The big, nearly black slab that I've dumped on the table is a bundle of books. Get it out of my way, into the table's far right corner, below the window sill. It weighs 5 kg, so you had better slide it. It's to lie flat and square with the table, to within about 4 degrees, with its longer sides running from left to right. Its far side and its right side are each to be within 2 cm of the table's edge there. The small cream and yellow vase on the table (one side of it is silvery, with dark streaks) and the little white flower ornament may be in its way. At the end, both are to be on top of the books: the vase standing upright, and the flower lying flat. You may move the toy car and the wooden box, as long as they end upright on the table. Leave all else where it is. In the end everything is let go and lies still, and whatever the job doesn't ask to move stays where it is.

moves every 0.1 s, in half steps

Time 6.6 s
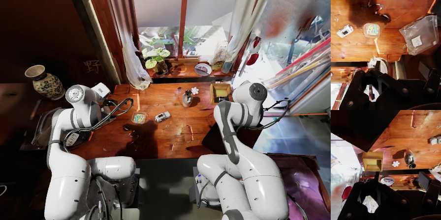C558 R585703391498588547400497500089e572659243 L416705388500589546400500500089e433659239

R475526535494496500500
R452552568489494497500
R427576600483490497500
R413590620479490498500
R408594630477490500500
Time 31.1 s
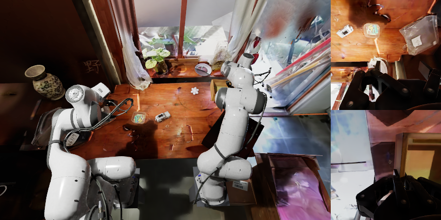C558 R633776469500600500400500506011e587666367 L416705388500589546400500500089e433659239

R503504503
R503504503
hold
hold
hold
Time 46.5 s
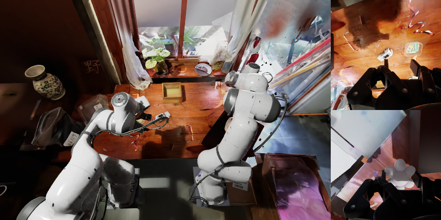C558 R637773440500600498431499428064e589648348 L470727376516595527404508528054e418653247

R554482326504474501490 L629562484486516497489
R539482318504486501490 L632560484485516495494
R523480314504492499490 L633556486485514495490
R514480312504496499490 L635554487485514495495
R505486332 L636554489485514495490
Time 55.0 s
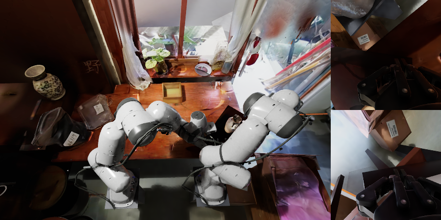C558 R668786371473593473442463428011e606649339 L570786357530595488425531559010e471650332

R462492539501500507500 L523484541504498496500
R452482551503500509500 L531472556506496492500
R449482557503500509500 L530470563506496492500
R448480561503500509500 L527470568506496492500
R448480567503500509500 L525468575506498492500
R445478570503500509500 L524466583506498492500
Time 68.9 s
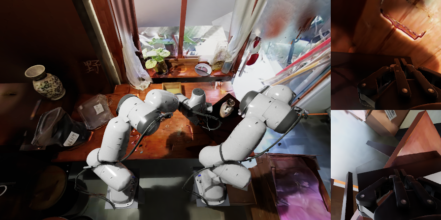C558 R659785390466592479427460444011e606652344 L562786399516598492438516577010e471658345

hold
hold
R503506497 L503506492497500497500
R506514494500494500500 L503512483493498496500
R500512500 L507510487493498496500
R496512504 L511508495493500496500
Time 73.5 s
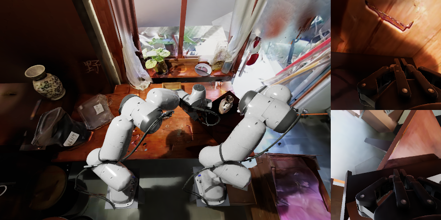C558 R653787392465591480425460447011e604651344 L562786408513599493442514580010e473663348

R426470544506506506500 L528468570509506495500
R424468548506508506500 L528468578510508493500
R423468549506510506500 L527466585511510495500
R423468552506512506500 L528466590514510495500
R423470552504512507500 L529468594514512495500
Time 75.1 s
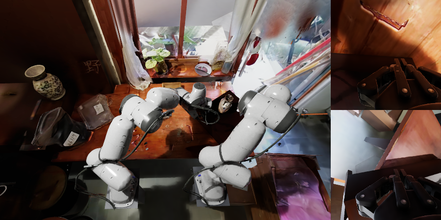C558 R651786393465592481425460448011e603650344 L561786411512599493444513582010e473664349

R484504512500498500500 L513498510499498496500
R473502521501498501500 L518492519500498494500
R458492529501498504500 L528480532503498492500
R444482540504500507500 L537468545507498487500
R443482541504500507500 L536466552509500489500
R443480544504502507500 L534466559509500489500
R440480547504504507500 L534464567510502490500
R437478550504506507500 L535464574511504492500
R437478553504508507500 L534462581514506492500
R435476554504510507500 L532462588516508493500
R434476555504512507500 L532462594516510493500
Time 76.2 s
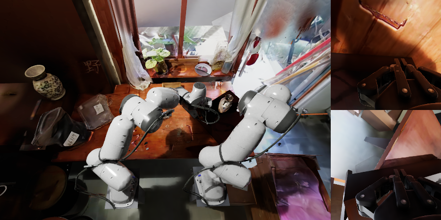C558 R651786393465592481424460448011e603650344 L561786412511599493444512582010e473664349

R432476557503514506500 L533462598516510493500
R434476558503514506500 L535464600517512492500
R434474558504516507500 L536464601519512493500
R434476558506516506500 L538468600519512493500
R500500500500500500500 L500500500500500500500
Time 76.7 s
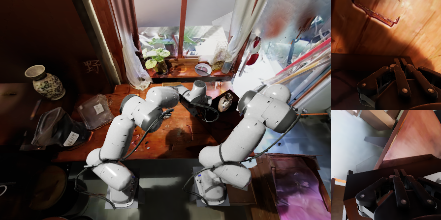C558 R650785394464592482423460450011e603650343 L560785415510599495446510584010e473665350

hold
hold
hold
hold
R503508497 L499508493497500500500
R504516493500500497500 L499518487494498497500
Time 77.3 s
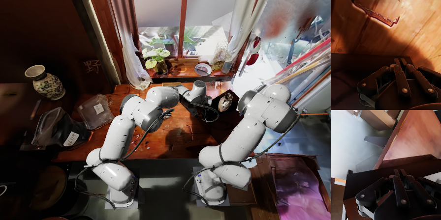C558 R650785394464592482423460450011e603650343 L560785415510599495446510584010e473665350

R499514499 L503516492494498497500
R496512504 L509512497
R483506511500500500500 L513502510497500497500
R471502519501502501500 L519494520501500496500
R460492530503502506500 L528482532504500493500
R447482540504502507500 L537468545507498490500
R444482543504504507500 L536468552509500489500
R443480544504506507500 L536466560510502490500
R441480548504508507500 L535466569511504492500
R440478550504510507500 L537464576513506493500
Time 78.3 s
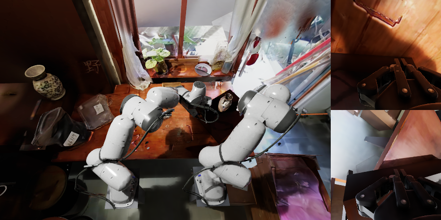C558 R650786394465592482423460450011e603650344 L561786415511599494445511583010e473665350

R437478553504512507500 L535464583516508493500
R437476555504514507500 L535462591517510495500
R435476557504514507500 L536462595517512495500
R434474558506516506500 L538464600519512493500
R435474560506516506500 L538466600519512493500
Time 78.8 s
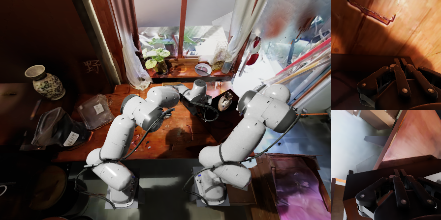C558 R649785395464592482422460452011e603650344 L560785418509599496448508585010e474666351

R435476560506516506500 L539466598519512493500
R435476560506518506500 L542468598519514493500
R435476560506518506500 L543470600519514493500
R435478560506518506500 L546472600521514493500
R435478560506518506500 L546474600521514493500
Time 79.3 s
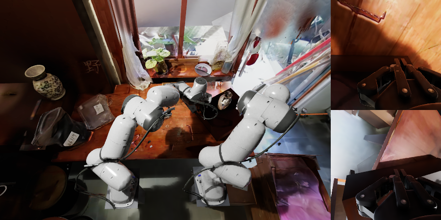C558 R648784397464592484420460455011e602650343 L560784423507600498452505587010e474668352

R435480560506518506500 L548476599521514493500
R437480558506516506500 L550476599520514492500
R437482558506516506500 L552476597521514493500
R437482558506518506500 L555476597524514493500
R439482558506518506500 L555478597527514493500
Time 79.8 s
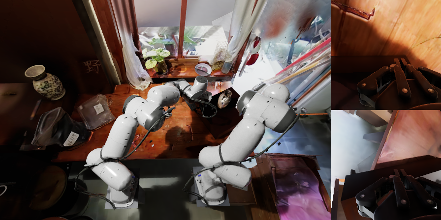C558 R647784399463592485418460459011e602650343 L559784429505600502455501589010e475671354

R439482558506518506500 L556478593528514495500
R441482557507518504500 L558478592530516494500
R442482558507518504500 L560478592531516495500
R500500500500500500500 L500500500500500500500
hold
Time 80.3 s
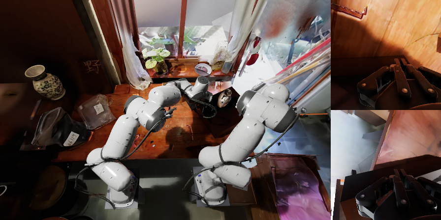C558 R646784399462591486417460461011e602650343 L559784431503600506458496591010e476671353

hold
hold
hold
hold
hold
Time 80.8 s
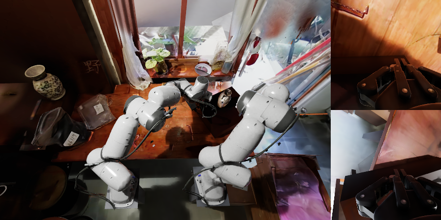C558 R646784399462591486417460461011e602650343 L559784431503600505456497590010e476671353

hold
hold
L495486463500484500500
L493474426500468500500
L509470391500448500500
L521468369500436503500
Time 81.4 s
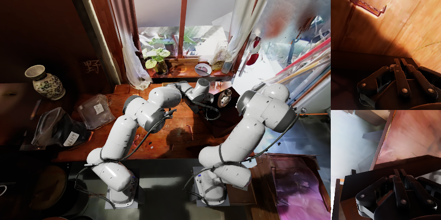C558 R646784399462591486417460461011e602650343 L561783425505600504445499584010e476668351

L532470361501428504500
L537476365501424504500
L536480373501422504500
L536484382501422504500
L538484386503422503500
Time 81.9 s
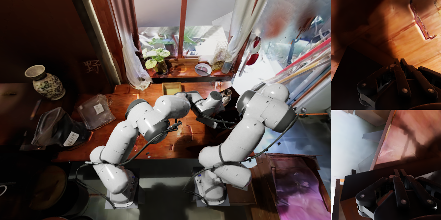C558 R646784399462592486417460461011e602650344 L574780395503600503411501546010e481661337

L539486388503422503500
L540484386503422503500
L542484388501422504500
L543486400501422504500
L543488415501422504500
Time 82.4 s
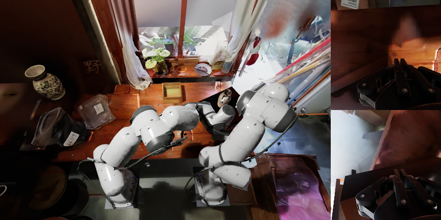C558 R646784399462592486417460461011e602650344 L586780370502600503400502499010e487660327

L555498453501426507500
L572506486501432507500
L579518524501444507500
L578532547503454506500
L563538556503466506500
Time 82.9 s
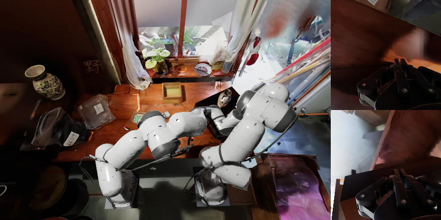C558 R646784399462592486417460461011e602650344 L596779364501600502407502464010e493666324

L551538556504474507500
L530536552504484507500
L515532547504490507500
L506520535503496506500
L504510527503496506500
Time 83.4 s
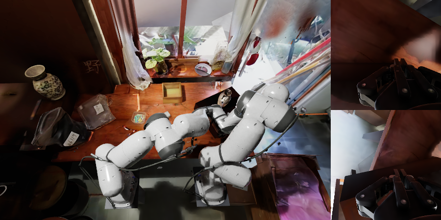C558 R646784399462592486417460461011e602650344 L601787371501600502411502454010e499675326

L502500520503498506500
L502496517503498506500
L501498516503498506500
L500498514503498506500
L503500514
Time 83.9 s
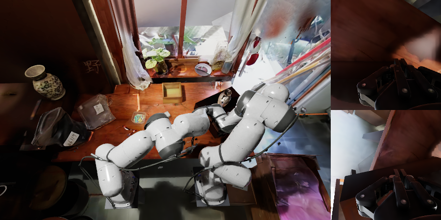C558 R646784399462592486417460461011e602650344 L601786373499600502411500454010e499677327

L504500510
L504502504
hold
hold
hold
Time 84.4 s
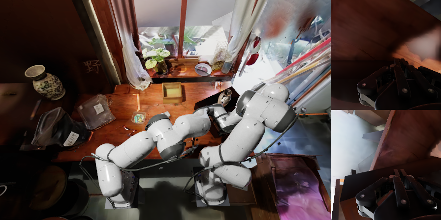C558 R646784399462592486417460461011e602650344 L602787373498600503412500453010e500678327

L496498501
L497498503
L496498501
L496498501
L497498500
L497498500
R503512494501496499500 L497498503
R504524490501492499500 L496498504
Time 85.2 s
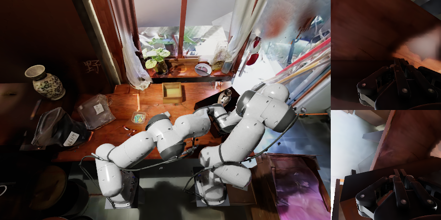C558 R646784399462591485417460461011e602650344 L602787374498600503412500453010e500678327

R503522492501492499500 L496498507
R503520494501492499500 L496498507
R500512500503494497500 L493498513
R498506507503494497500 L488498517
R498502513504496496500 L484496529501500501500
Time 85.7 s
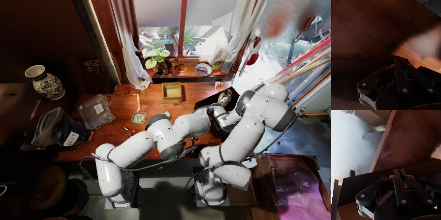C558 R646786399462591485418459459011e602650345 L601787375498600504412500452010e500678327

R495502515504496496500 L478492541504500504500
R494498520506496497500 L475482552507500504500
R492494524506498497500 L468472570510500504500
R490492527506500497500 L463470577510502504500
R484490529506500497500 L459470581510504504500
R481490532506502497500 L454468585510506504500
R478488535506504497500 L449466591510508504500
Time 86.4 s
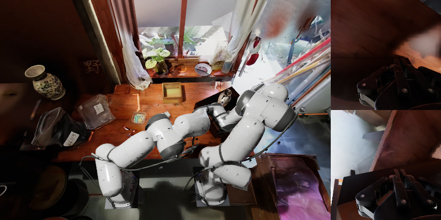C558 R646786399463591485418460459011e602650345 L601787376498600504412500453010e500678327

R474488539506506497500 L444466595510508504500
R471486542506508497500 L441466601510508502500
R469486543506508497500 L440470602510510502500
R467484543507508499500 L439472603510510502500
R467484543507508499500 L440474602510510502500
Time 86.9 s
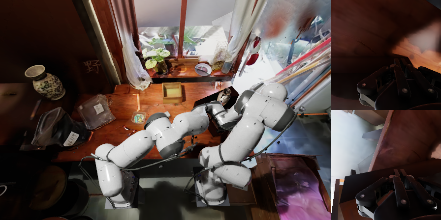C558 R645786401463592485417460461011e602650345 L599785378497600504411499455010e499677328

R500500500500500500500 L500500500500500500500
L500500500
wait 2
R499504496501496499500 L503508497
R497508491504494499500 L503516494
R496508496504494499500 L500514500
R493508501504494499500 L498514507
R491506505 L491508522503500500500
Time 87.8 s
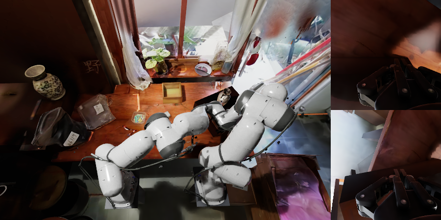C558 R645786401463592485417460461011e602650345 L599786378497600504411499455010e499677328

R490504510504496499500 L485502539506498500500
R490500515506496497500 L479490559510498502500
R488498520507496499500 L472478577513498502500
R485496522507498499500 L470478581513500502500
R483496525507500499500 L466476586513502502500
R480494528507500499500 L461476590513502502500
R477492531507502499500 L457474594513504502500
R474492533507504499500 L454474600513506502500
R471492536507504499500 L451474602513506502500
R470490538507506499500 L447474606513508502500
R468490539507508499500 L446476608511508500500
R467488540506508497500 L444478609511508500500
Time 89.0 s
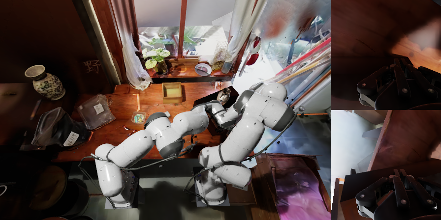C558 R644785402462592486417460461011e601650345 L597786380497600504410499457010e499677329

R467488540506508497500 L443478608511508500500
R467488540506510497500 L444478606513508499500
R468488539507510499500 L446480605513508499500
R500500500500500500500 L500500500500500500500
L500500500
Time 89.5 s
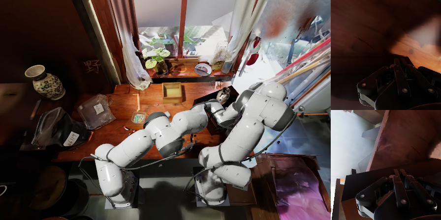C558 R643785403462592486416460463011e601650345 L596785382496600504409499458010e498677329

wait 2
R480506485 L501508496
R460512470503496500500 L504518490500500497500
R437512461 L503518492
R420508457 L503516494
R433498473506498497500 L503512500
R449488491507498496500 L501508507
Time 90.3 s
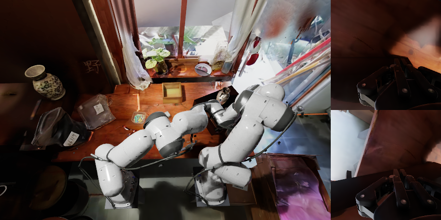C558 R635788398462591484418459461011e599648343 L596786381496600504410498457010e498677329

R467482506507500496500 L495504518503500497500
R474482516507502496500 L491502531506500497500
R475478526510502496500 L486494546509500497500
R475472538511504497500 L482484562510500499500
R471470542511504497500 L477482566510500499500
R467470546511506497500 L473482573510502499500
R465468550511508497500 L469480577510504499500
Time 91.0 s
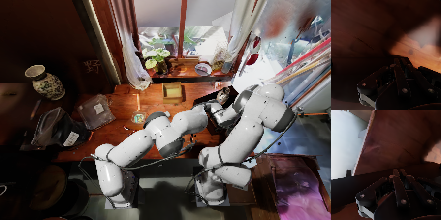C558 R634788398462591485417460461011e598647342 L596786381496600504410498457010e498677329

R461468554511508497500 L466480583511506497500
R458468557511510497500 L462478587510506499500
R456468559511510497500 L460478591509508497500
R456470559511508497500 L457478591509508497500
R455472557510508496500 L456480592509508497500
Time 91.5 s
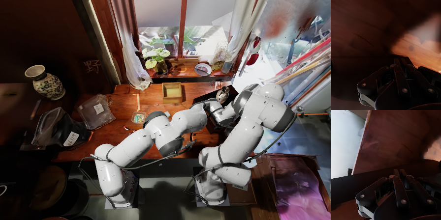C558 R633786401462592488416460464011e597646342 L595785384496600504409498459010e498677330

R456474556509508497500 L454480591509508497500
R456476556509508497500 L454482591509510497500
R458478554509510497500 L454484588509510497500
R458478554509510497500 L456484587509508497500
R458478554509510497500 L456486587510508496500
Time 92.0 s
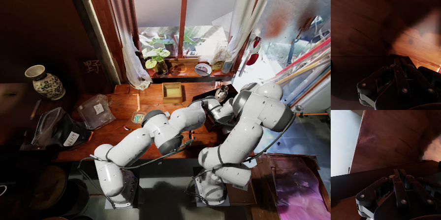C558 R630785403462592488415461465011e596646341 L592784388496600504408498461010e496676332

R459478556510510499500 L456488587510510496500
R459478556510510499500 L456488590510510496500
R459478556510512499500 L456488590510510496500
R461478557509512497500 L456490590510510496500
R462480559509512497500 L456490590510510496500
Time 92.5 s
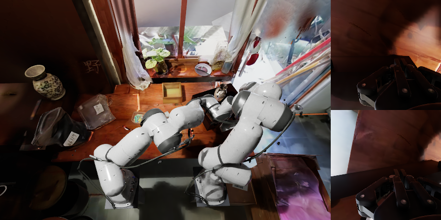C558 R629784405462592490414461467011e595646341 L590784391497600504407498464010e495675333

R462480559509510497500 L457490591510510496500
R463482560509510497500 L457490591510510496500
R463482560509512497500 L457490591510510496500
R463484560510512499500 L457490591510510496500
R500500500500500500500 L500500500500500500500
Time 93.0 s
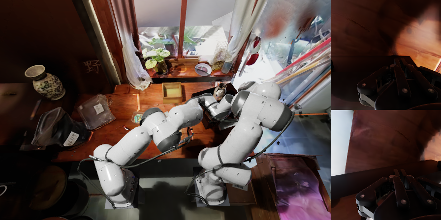C558 R627784407462592490413461470011e595646342 L589784394497600504406498466010e495675334

L500500500
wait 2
R486514488 L496516493
R472528477 L492530486500502497500
R457528475 L486530486
R444522476 L483526488
R452512491 L489514497
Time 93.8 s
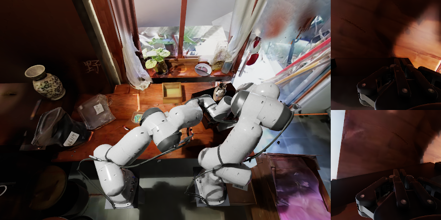C558 R623787405461591489414460470011e594646342 L587787393496600504406497466010e495675334

R465500501 L490502504
R479490509506502497500 L488494520504502496500
R484486518509504497500 L485490531506502494500
R484480529510504496500 L484480546509502495500
R484472541513504496500 L479470562511500495500
R482470545513506496500 L476468567511502495500
R479470551513508496500 L473468573511504495500
R476468553513510496500 L470466579511506495500
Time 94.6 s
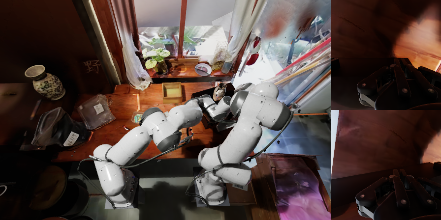C558 R621787405461591489414460469011e594645342 L586787394496600504406498466010e494675334

R475470555513510496500 L469466583511506495500
R473470556511510495500 L466466586511508495500
R472470557510510496500 L464468587511508495500
R471472556510510496500 L463468588511508495500
R471474556510508496500 L463470588511508495500
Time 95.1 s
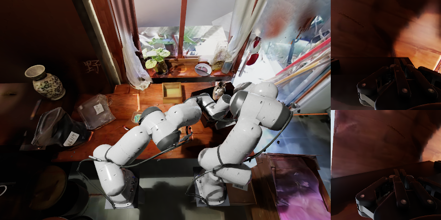C558 R620786407461592491413460472011e593645342 L585786396496600504405498468010e494674335

R472474557510508496500 L463470588511508495500
R473476556509508497500 L464472590511510495500
R473476556509510497500 L464474590511510495500
R473478556509512497500 L464476590510510496500
R475478558509512497500 L464478590510510496500
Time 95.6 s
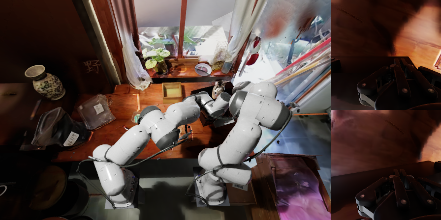C558 R618785410461592492412461473011e592645342 L583785399497600505405498470010e493673336

R500500500500500500500 L500500500500500500500
L500500500
hold
hold
R492508494 L493508496499500499500
R482516487 L486518488499502496500
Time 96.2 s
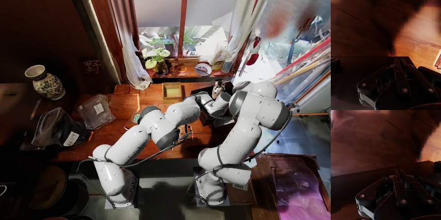C558 R618785410461592492412461473011e592645342 L583785399497600505405498470010e493673336

R482514493 L486518494
R482512498 L484514501
R483504511504500499500 L487502512501502496500
R484500521 L485496522
R480490534509502497500 L481488535504502496500
R478482546510502499500 L476480548507502496500
R474480550510504499500 L474480553507502496500
R471480553510506499500 L469478560507504496500
R468480556510508499500 L465478564507506496500
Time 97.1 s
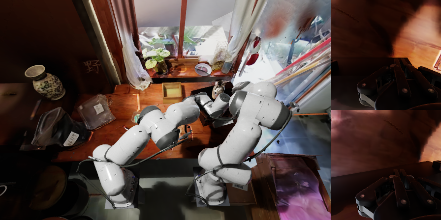C558 R617785409461592492412460473011e592645342 L582787399496600504405498470010e492673336

R463478560510508499500 L462476570507508496500
R462478564510510499500 L459476576507508496500
R461478566510510499500 L457476577507508496500
R500500500500500500500 L500500500500500500500
R500500500 L500500500
